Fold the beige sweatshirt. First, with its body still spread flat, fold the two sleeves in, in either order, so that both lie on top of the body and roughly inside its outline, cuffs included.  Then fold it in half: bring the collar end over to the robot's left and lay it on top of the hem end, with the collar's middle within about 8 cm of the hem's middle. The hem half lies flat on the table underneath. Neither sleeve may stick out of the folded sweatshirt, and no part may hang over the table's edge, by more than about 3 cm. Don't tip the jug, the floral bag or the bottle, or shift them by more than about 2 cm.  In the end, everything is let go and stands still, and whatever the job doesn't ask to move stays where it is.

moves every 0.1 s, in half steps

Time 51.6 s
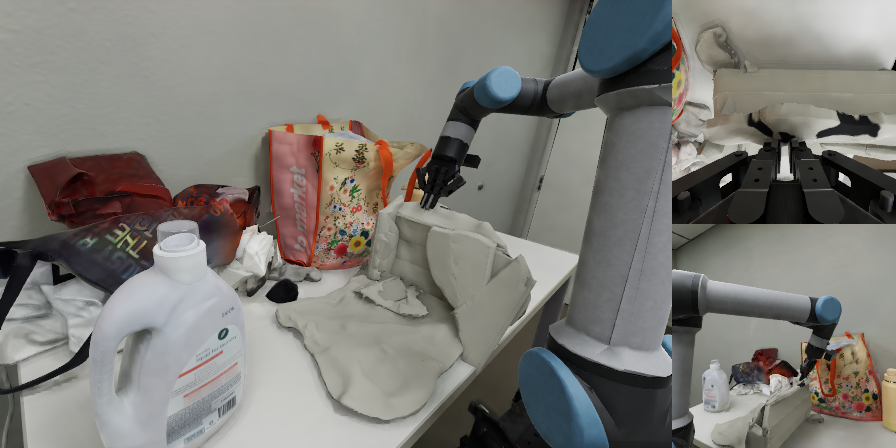C519 R560550444468590470568500427007

R463488465510500491493
R463488465510500491493
R463488465510500491493
R463488465510500491493
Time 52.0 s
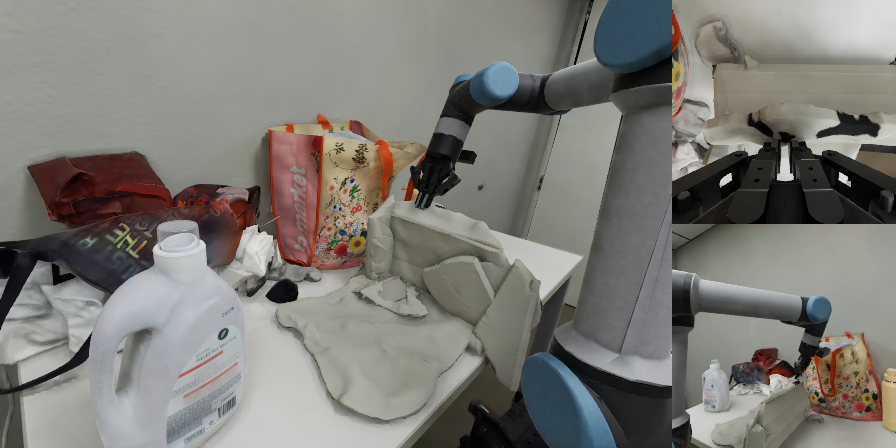C519 R556549440471592473568500427007

R463488465510500491493
R462490463510500491493
R460490463510498491493
R463490465508498491493
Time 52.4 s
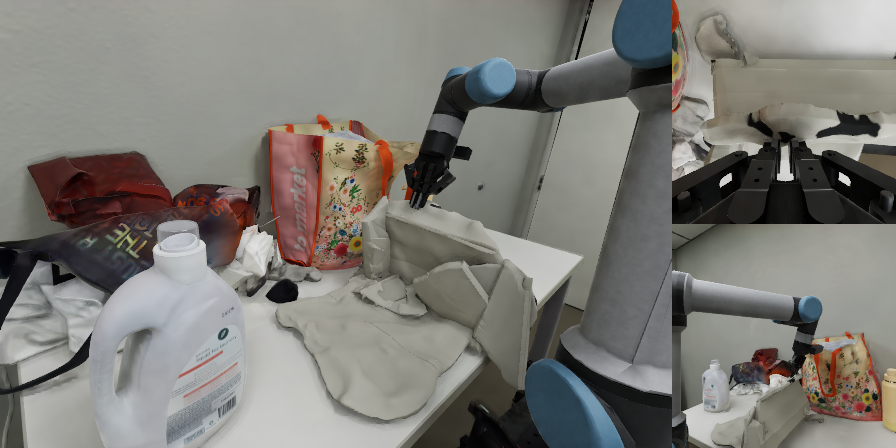C519 R551548436475594477568500427007

R463492465510498491493
R463494465512500490493
R463496465511500488493
R462498463513500488493
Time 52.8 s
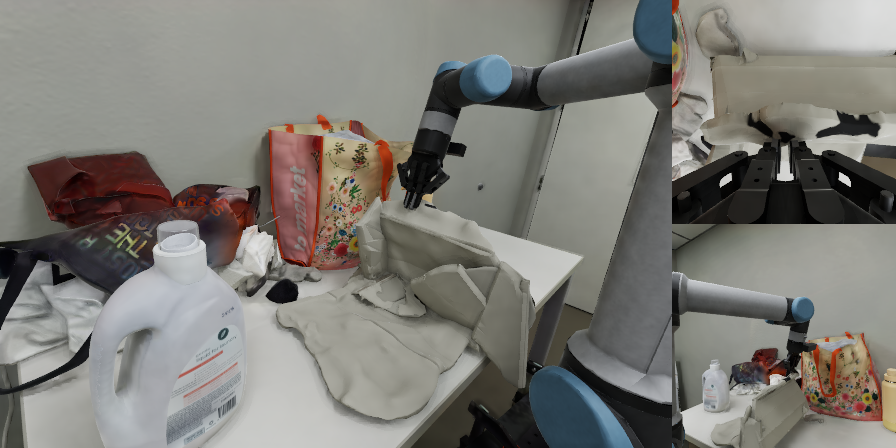C519 R547547432479596480568500427007

R462500463513500488493
R462500463513500488493
R463500467513500488493
R463502467513500488493
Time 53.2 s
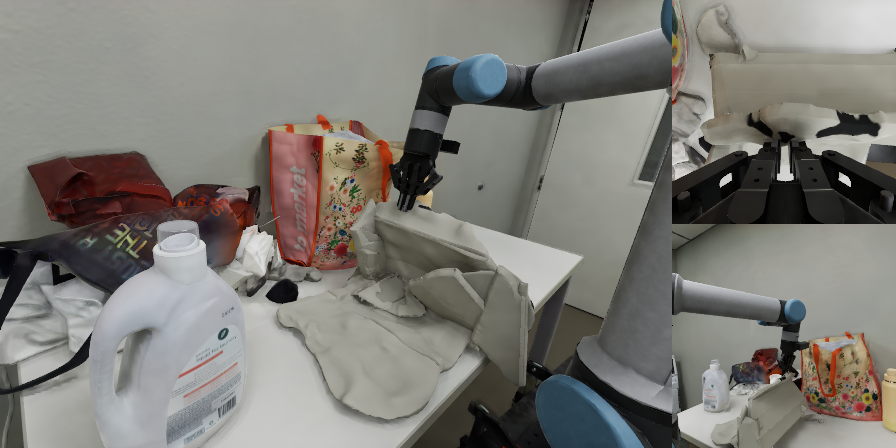C519 R543547429484598485568500427007

R463502467513500488493
R463504467513500486493
R463506465513500486493
R463506465515498485493
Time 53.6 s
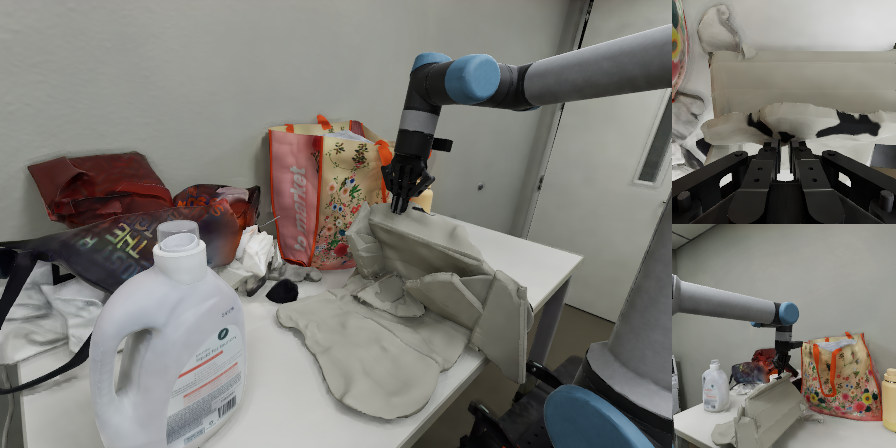C519 R539548425490599490568500426007

R463506465515498485493
R468506468513498488493
R468506468513500488493
R468508468513500488493
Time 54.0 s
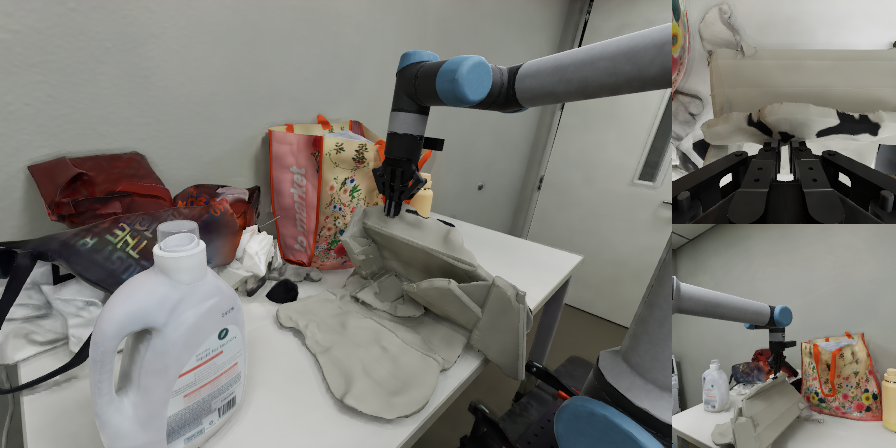C519 R535549422496600496568500427007

R465508466513500488493
R465508466513500488493
R465508464513500488493
R465510464513500488493
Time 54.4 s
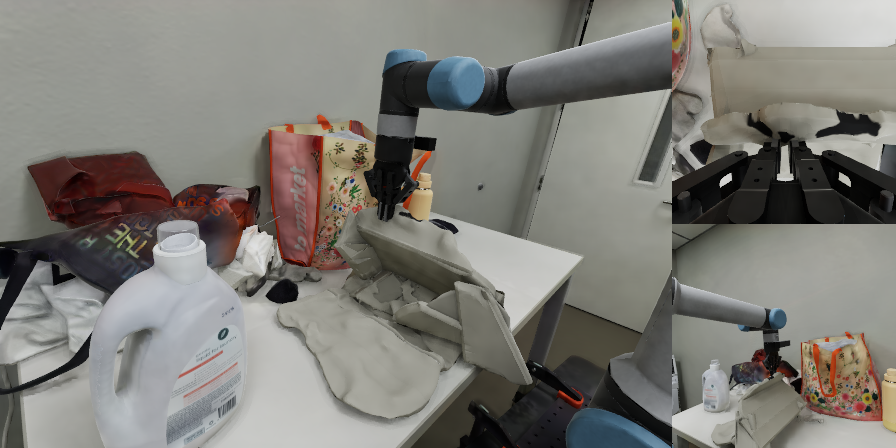C519 R531550418501600501568500427007

R468510470511500488493
R468512470513500488493
R468516470513498486493
R468518470515498485493
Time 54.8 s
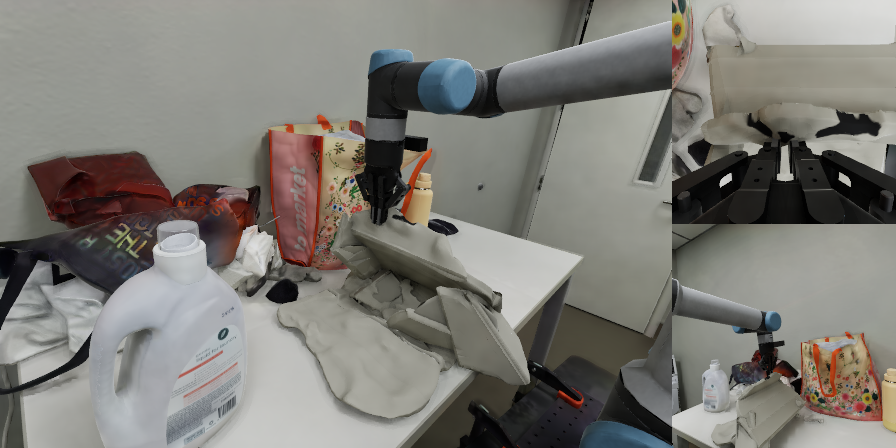C519 R527552415506600506568500427007

R466520468515498485493
R466520468515500485493
R466520468515500485493
R466520468515500485493
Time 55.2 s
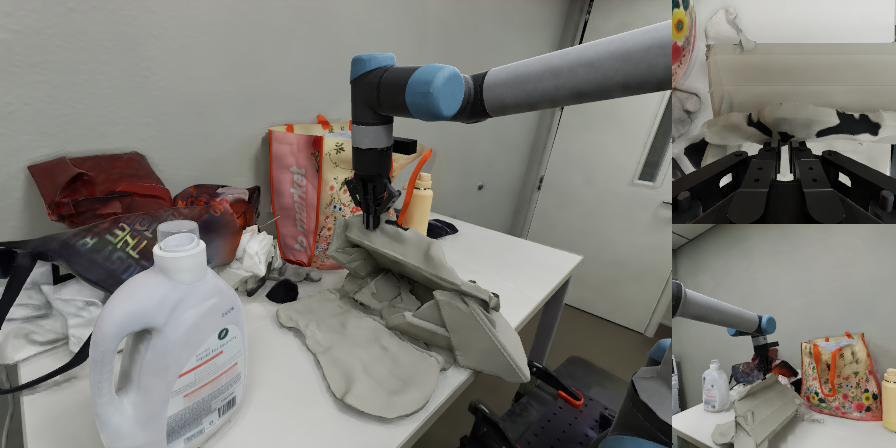C519 R523554411513598512568500427007

R466522468514500484493
R466524468514500484493
R468524468514500484493
R466524468515500485493
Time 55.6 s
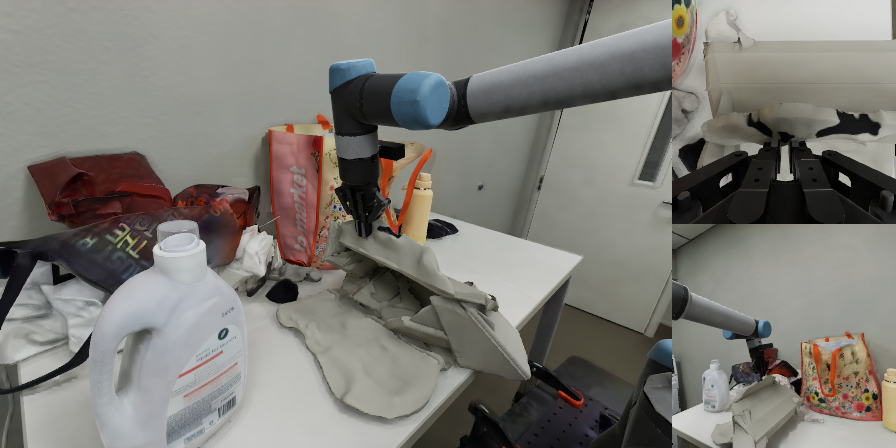C519 R519557408520596518568500426007

R468522470515500485493
R466522470515498485493
R467522472515498485493
R467522472515498485493
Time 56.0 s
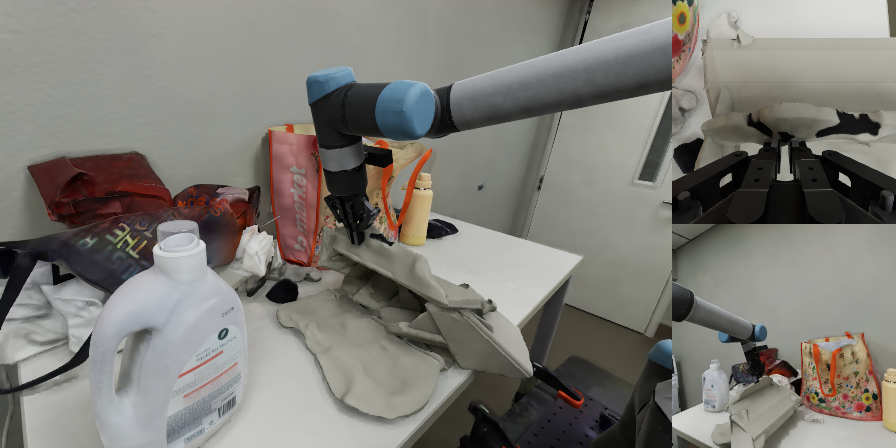C519 R516560405526594523568500427007

R467522472515500485493
R467522472515500485493
R467522472515500485493
R469524471515500485493
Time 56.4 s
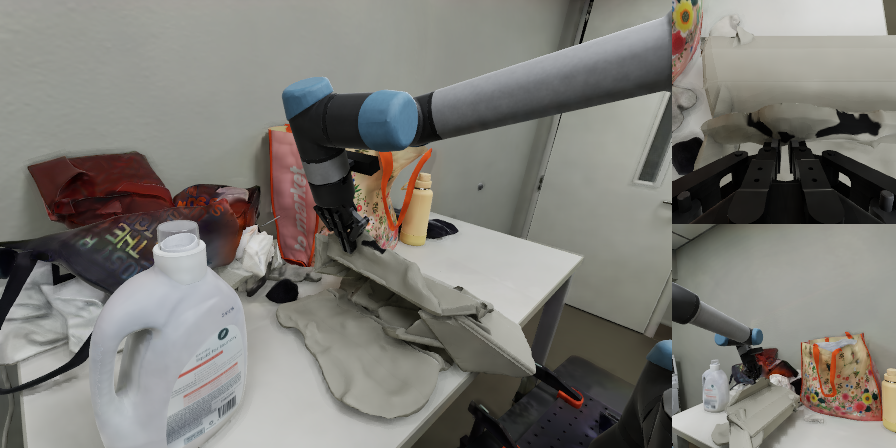C519 R512563402531590529568500427007

R469526471513500488493
R469528471513500488493
R469528473511498488493
R469528473511498488493
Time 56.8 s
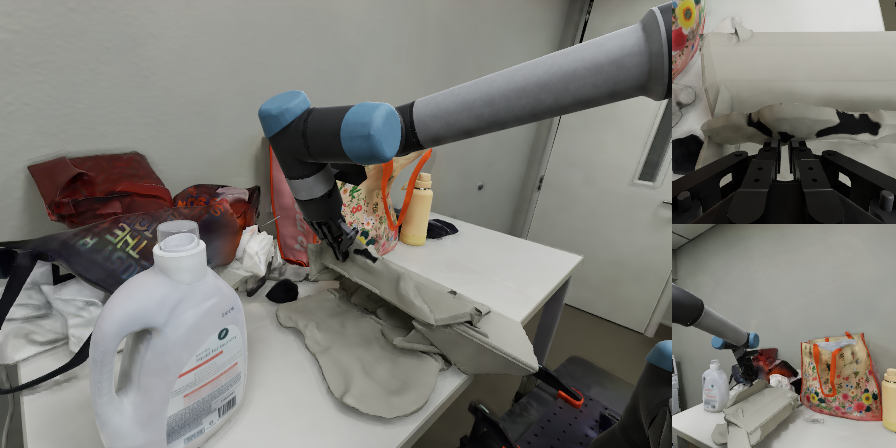C519 R509566398536587533568500426007

R469530473511498488493
R469528473511500488493
R472528475511500488493
R473526477510500491493
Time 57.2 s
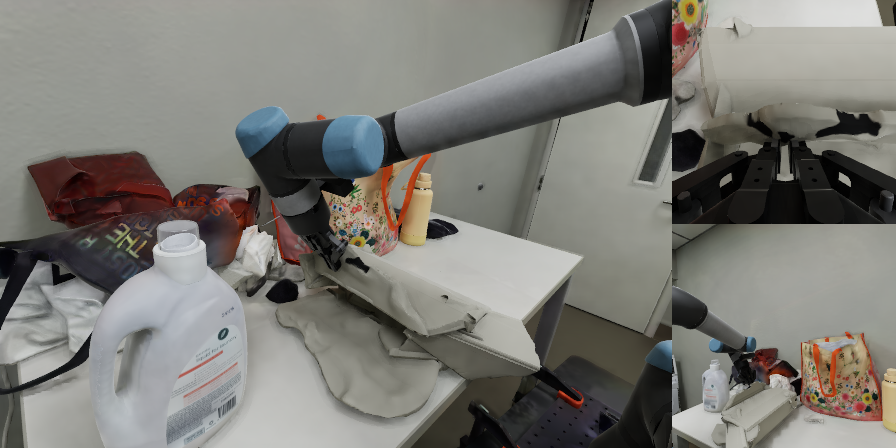C519 R505570396540583537568500427007

R475524478510500491493
R477522479508500491493
R480520481508500491493
R480518483506500492493
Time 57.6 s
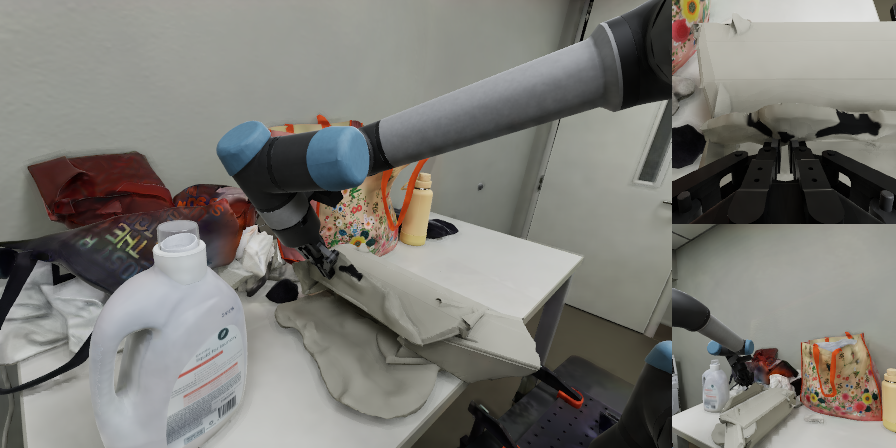C519 R503573393544580540568500426007

R483518484507498494493
R484516486505498495493
R485514485505498495493
R488512487505500496493
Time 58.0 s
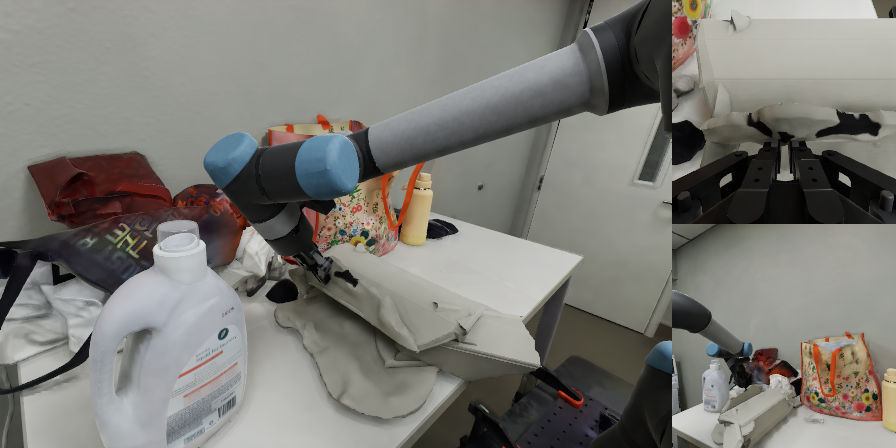C519 R501575392546578542568500427007

R488510489
R488510489503500497493
R491508490
R491508490503500497493
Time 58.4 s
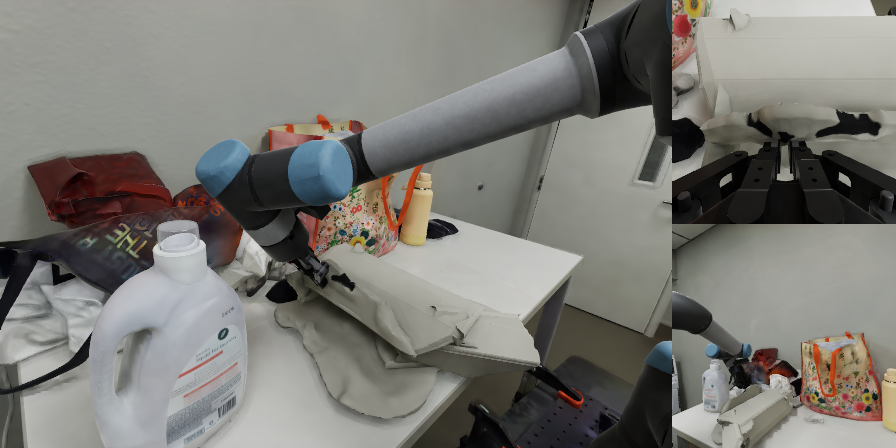C519 R500576391547577543568500426007

R491506492
R491506492
R493506491503498497493
R494504493
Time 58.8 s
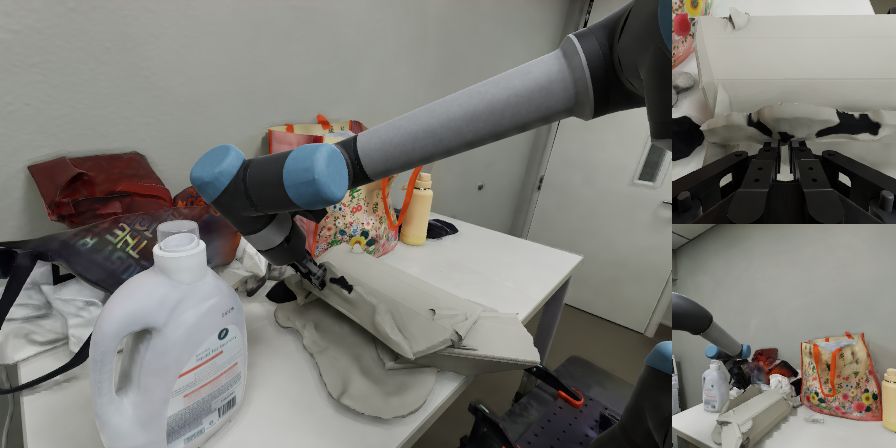C519 R499577390547576544568500426007

R494504493
R494504493
R494504493501500498493
R494504493
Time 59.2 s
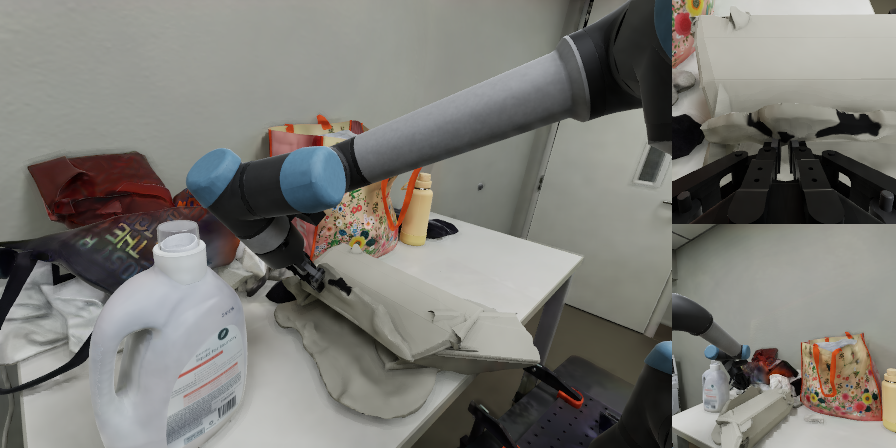C519 R499578390548575545568500427007

R494504493
R494504493501500498493
R494504493
R494504493
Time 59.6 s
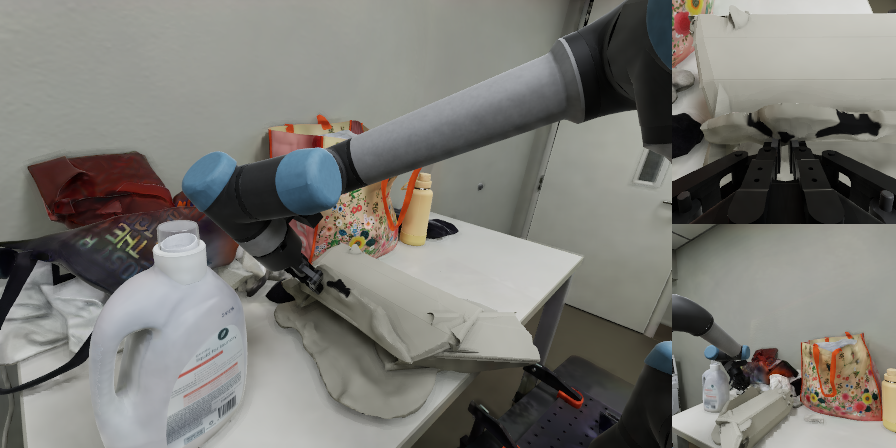C519 R498578389549575545568500426007

R494502493
R495500495
R497500497
R497500497
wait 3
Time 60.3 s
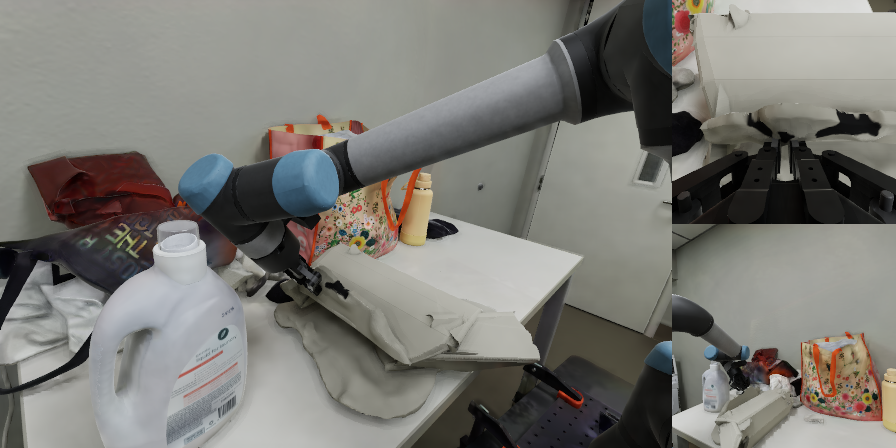C519 R498579389549575545568500427007

hold
hold
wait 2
R496488495502500499515
R491478490502500499515
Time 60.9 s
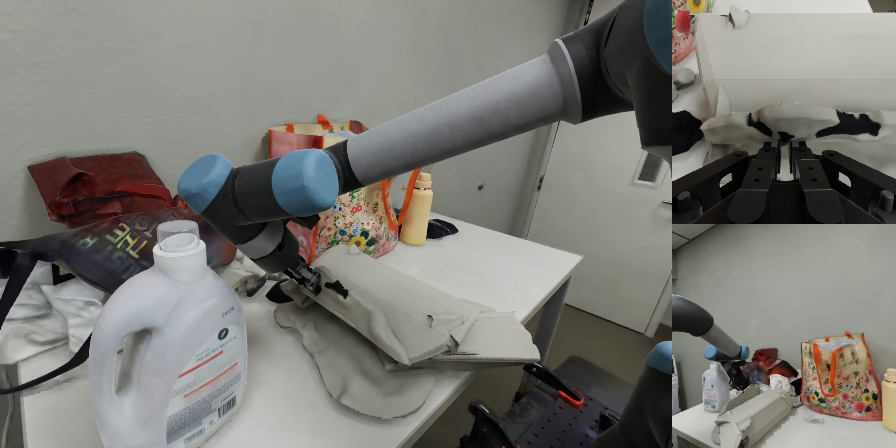C519 R497578388549574545568500427007

R488462487495500505515
R486448487487500514515
R488434487478500525507
R491424490470500534500
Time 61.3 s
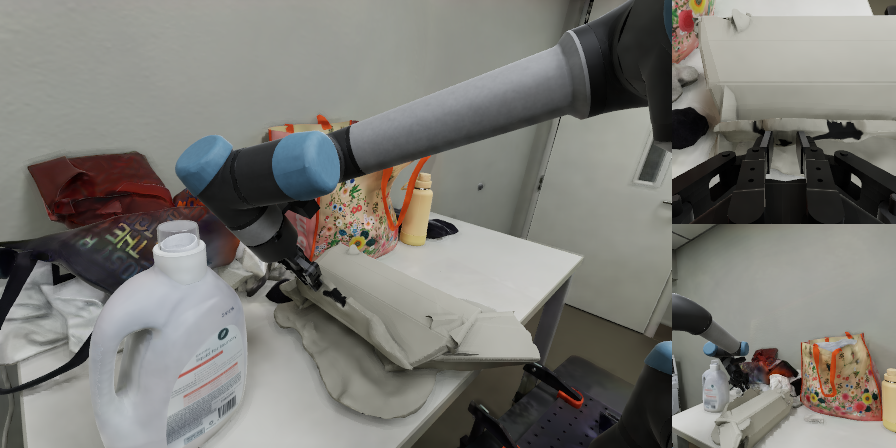C519 R496574387546578542568500427022

R498410492463500540500
R505400496461500545500
R516386498459498545500
R525378499459498547500
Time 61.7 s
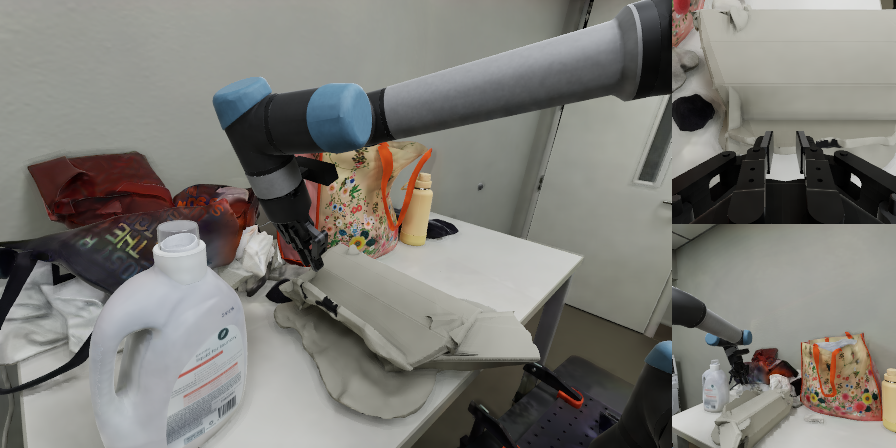C519 R496562386531591528568499427022

R533374499459498547500
R537370498459500547500
R541370497459500545500
R541368497459500545500
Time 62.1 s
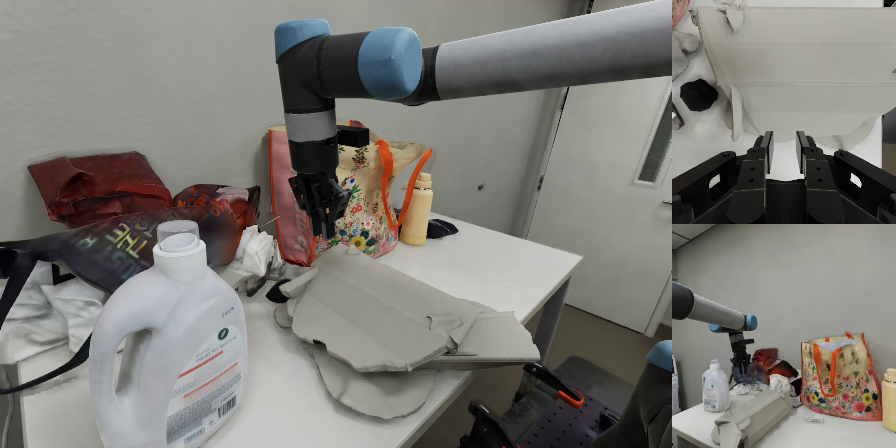C519 R500548385513598512568499427022

R532398497471500535500
R523428500480500524500
R515456500490500515500
R509476502494500508500
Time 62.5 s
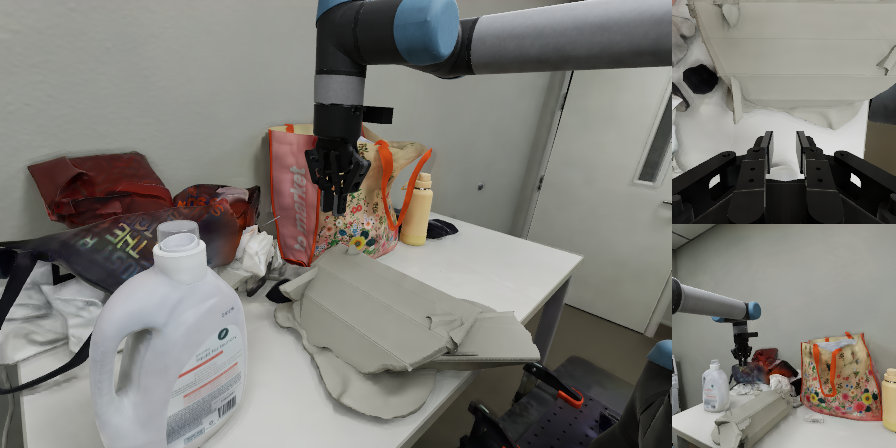C519 R503538385502600502569500427022

R504486501
R502492501
R502494501
R501496502
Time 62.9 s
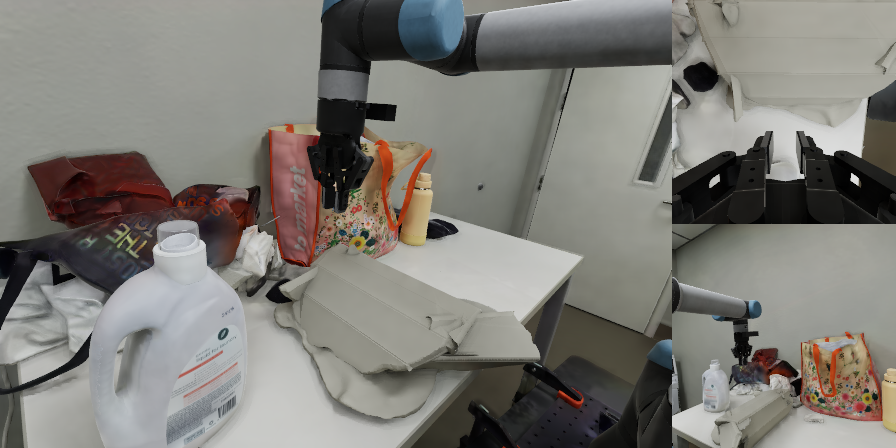C519 R503537385500600500569500427022

hold
hold
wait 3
R514500504
R553494512
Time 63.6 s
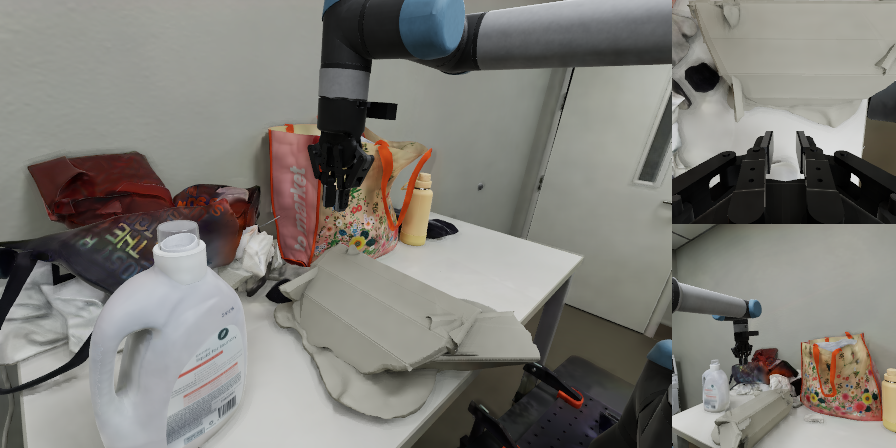C519 R504536386500600500568500427022

R612488522
R680484526
R738488517
R700494509
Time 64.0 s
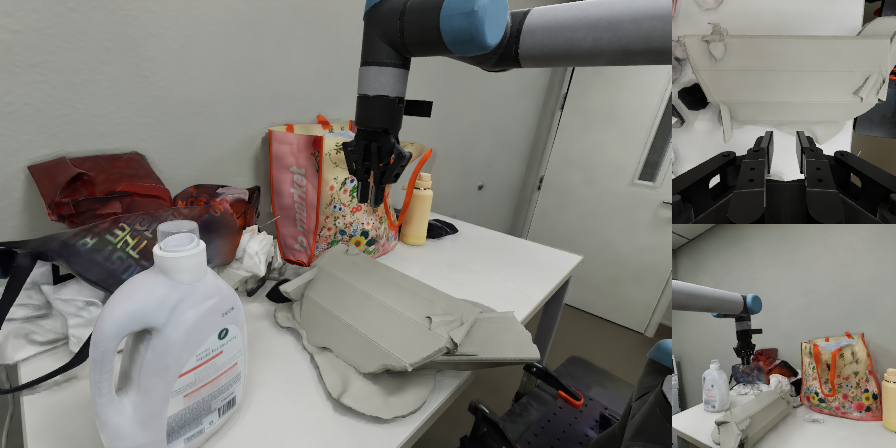C519 R522534389500600501568500427022

R724506490
R732522469
R745540447
R691538449
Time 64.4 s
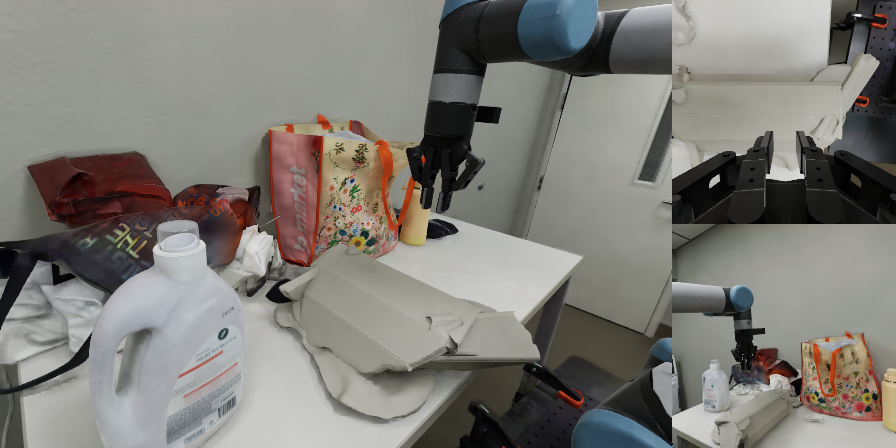C519 R546535387500600501568500427022

R676552437
R649562432
R628566432
R600558442
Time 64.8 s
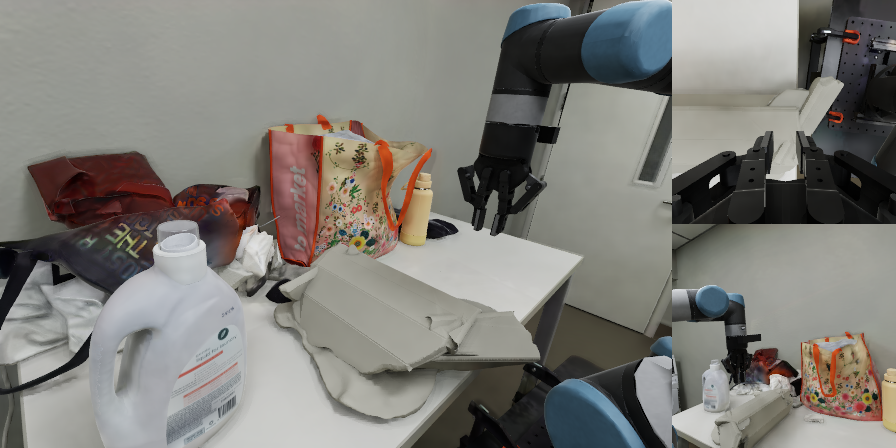C519 R569541379500600501568500427022

R565544459
R538530473
R518518484
R508512491
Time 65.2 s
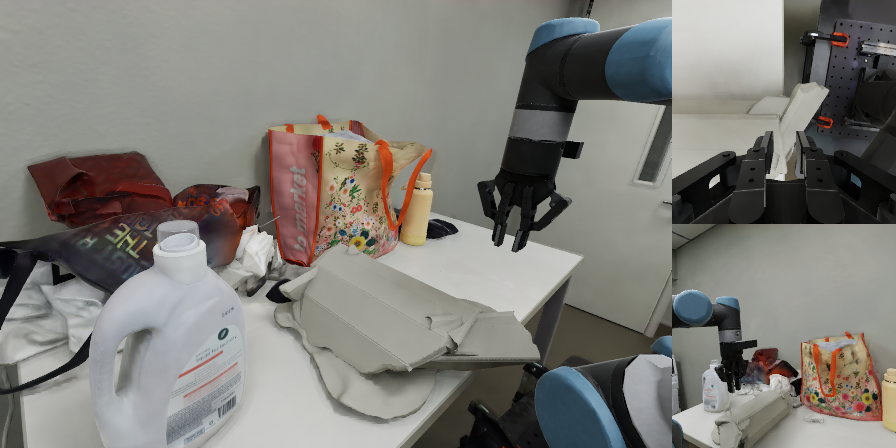C519 R575545375500600501568500427022

R505508495
R501506498
R501504498
hold
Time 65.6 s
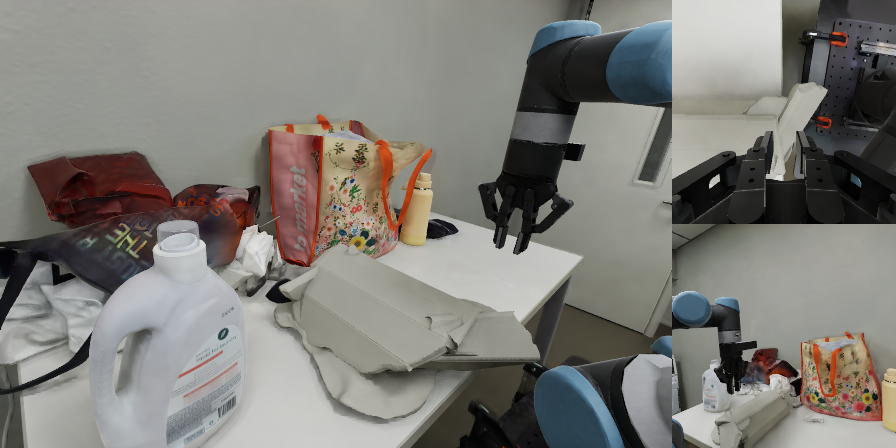C519 R575545375500600501568500427022

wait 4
R500502500
R501508496500492500500
R503516489500482500500
R507528479500470500500
R508540471500458500500
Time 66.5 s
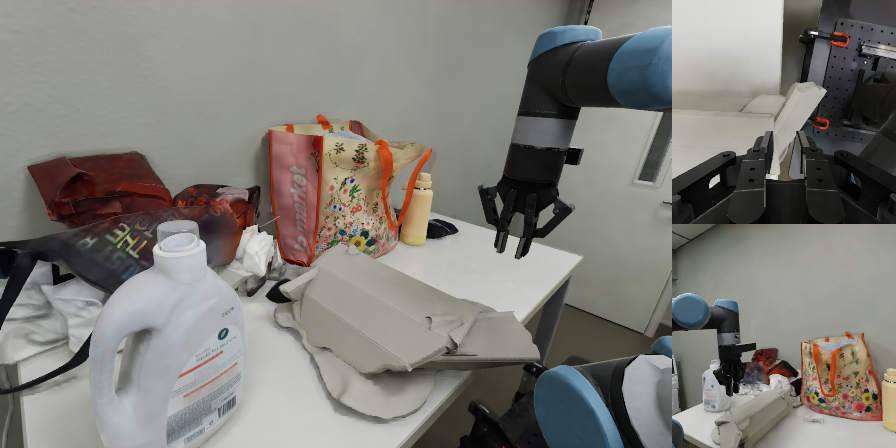C519 R576547374500600500573500432022

R510552464500448500500
R513562459500438500500
R514570454500430500500
R515578452500424500500
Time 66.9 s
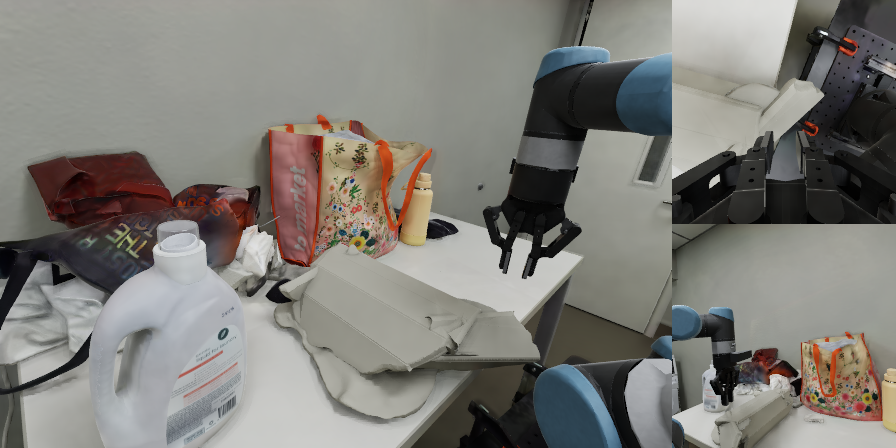C519 R577554369500600500587499451022

R515584450500420500500
R515586450500418500500
R513588452501418502500
R514586454501420502500
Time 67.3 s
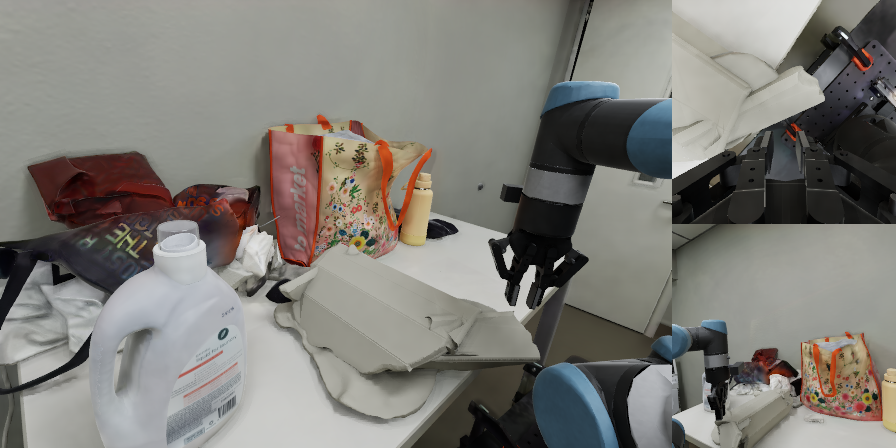C519 R579565362500600499599500483022

R511582459501424502500
R510576464502432499500
R508566471502440499500
R508554477502452499500
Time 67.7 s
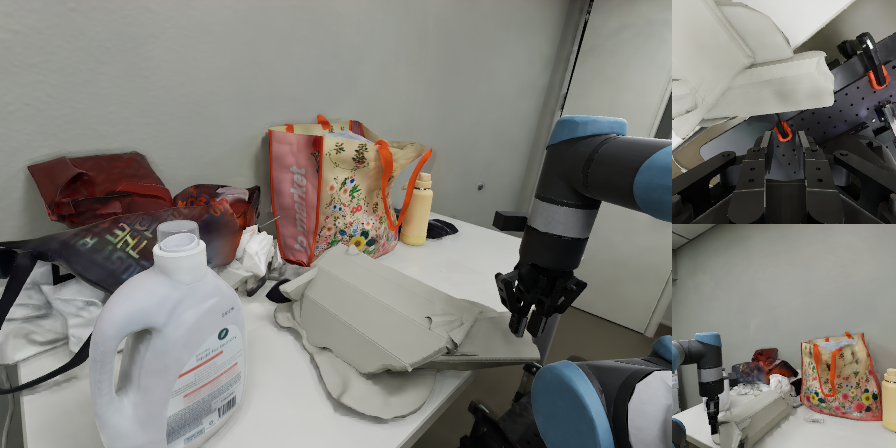C519 R580574358500600500599500512022

R506540484502464499500
R504526491500478500500
R503514495500486500500
R501508498500494500500
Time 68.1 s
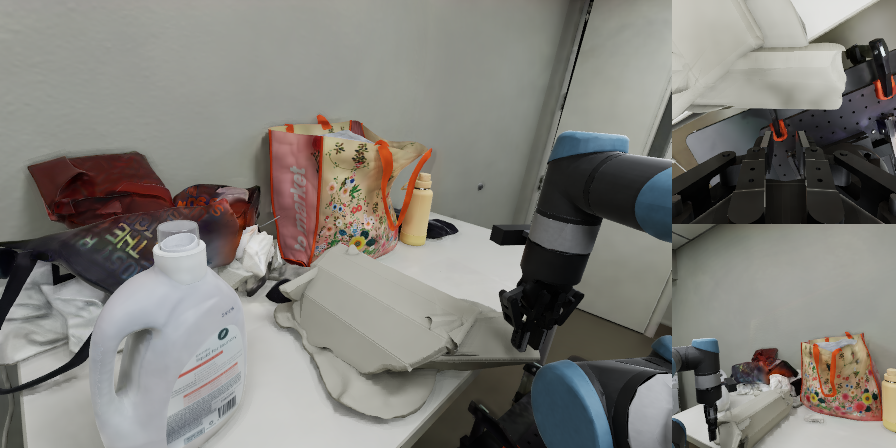C519 R581578356500600500597500524022

hold
hold
hold
R501512502502500499540
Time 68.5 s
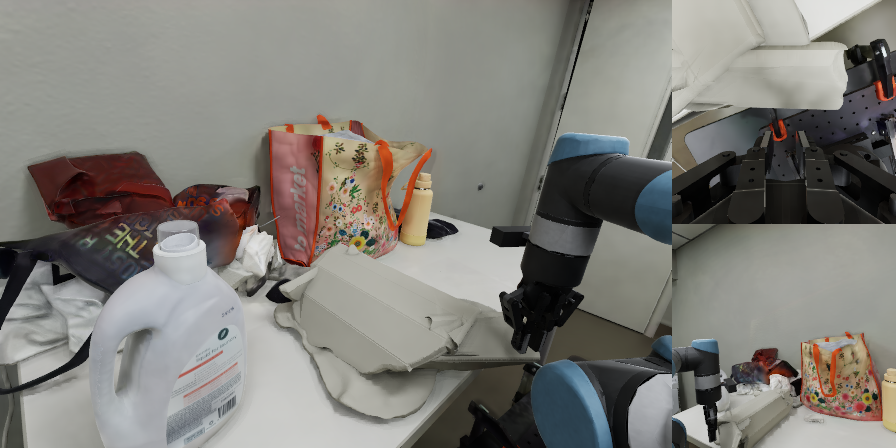C519 R581578356500600500597500525022

R501522502502500499540
R501534502500500500540
R501540502500500500540
R500546500500500500540
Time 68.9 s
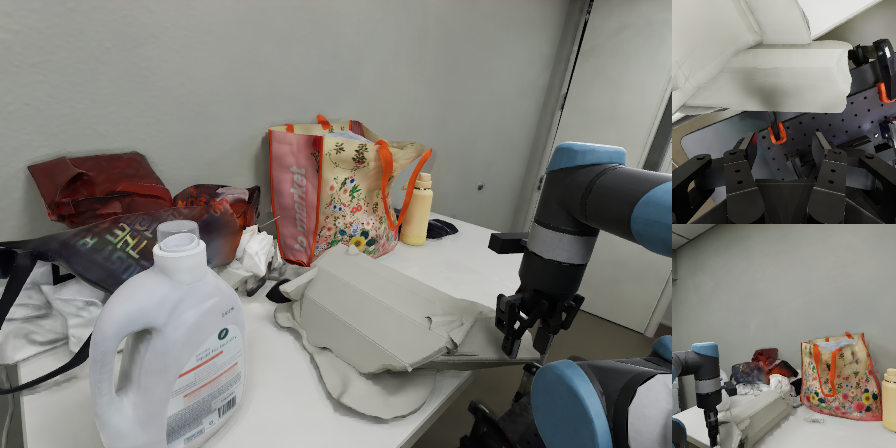C519 R581582356500600500597500525056

R500548500500500500535
R500536500500500500523
R499538502500500500523
R499538502500500500513
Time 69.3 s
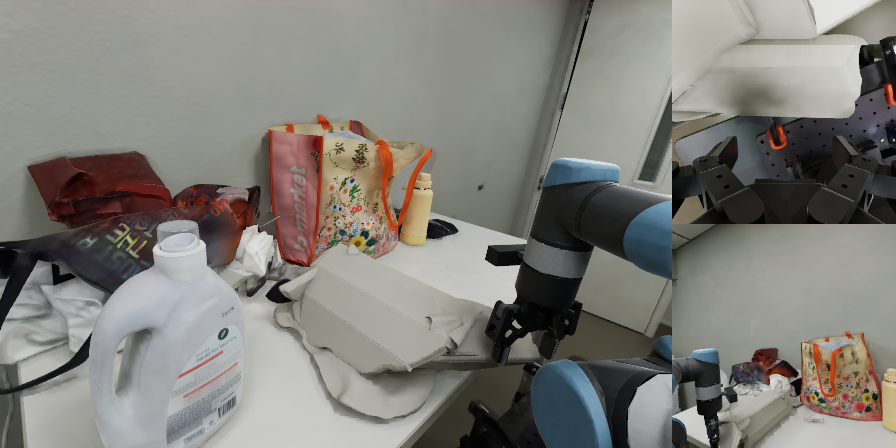C519 R581587356500600500597500525084

R497542503
R497546503
R497548503500498500500
R497546503
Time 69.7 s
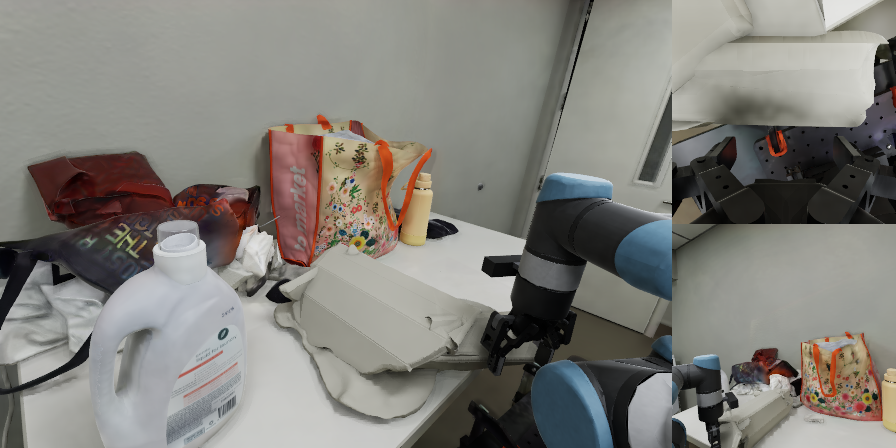C519 R581592357500600500597500525085

R493536512505486503500
R487528520510474505500
R487518520509474504500
R484512525510470505500
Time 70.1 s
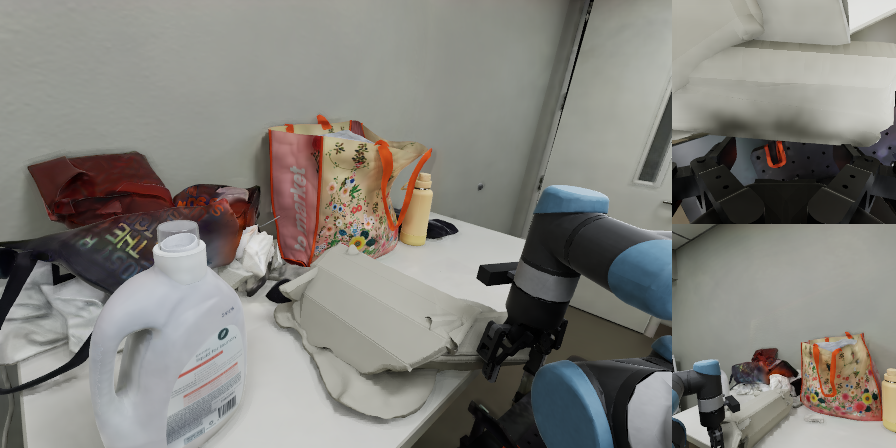C519 R580596359499600504595500533085

R484508525510470505500
R484506525510470505500
R482504526510470505500
R484504525510472505500
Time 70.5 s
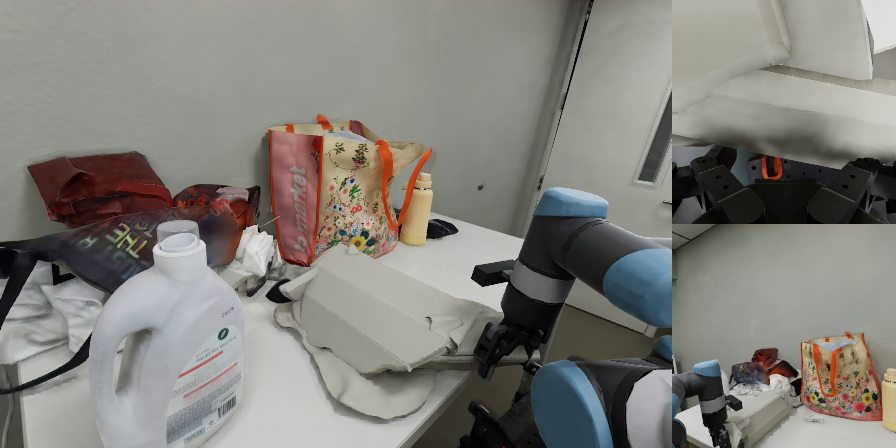C519 R578597362496600507590501543085

R484504525507474504500
R486504523507476504500
R487504520507478504500
R487502518507480504500
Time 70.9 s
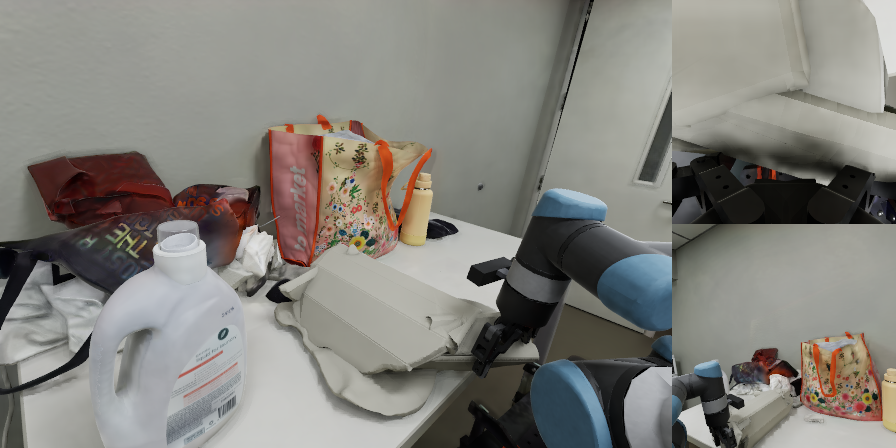C519 R576597365493599511584500554085

R488502518505482505500
R490502515505482503500
R492502515505484503500
R491502513505486503500
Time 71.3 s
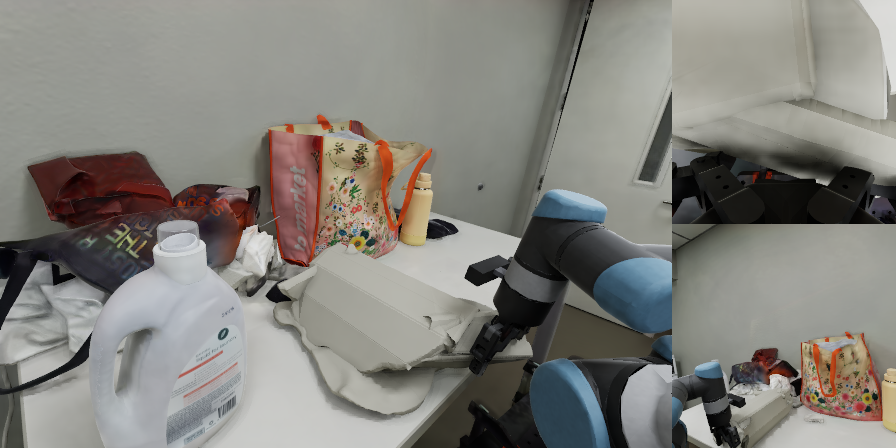C519 R575597367491599513580500560085

R493502510502488501500
R493502510502490501500
R495502510502490501500
R494502508502492501500
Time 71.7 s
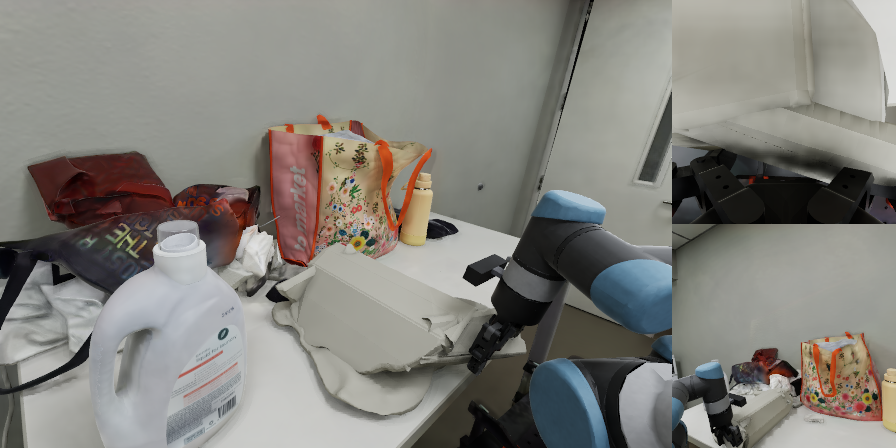C519 R574597368489598514577499564085

R494502508502492501500
R494502508502492501500
R494502508502492501500
R496502507501492502500
